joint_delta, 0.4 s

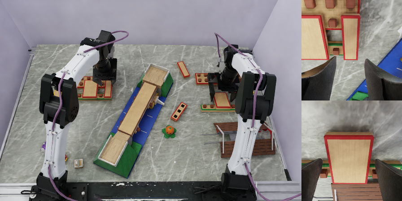R joints -6 130 102 -62 0 -5, 405 -350 28, 3 0 -100, -2 -100 0, 86. L joints -19 130 115 -63 -3 -17, 451 161 82, 26 -2 -97, -1 -100 2, 46. Camera -189 9 974, 52 -4 -85, -2 -100 3

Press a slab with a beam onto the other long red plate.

R498500492502500500497 L500500500500500500501
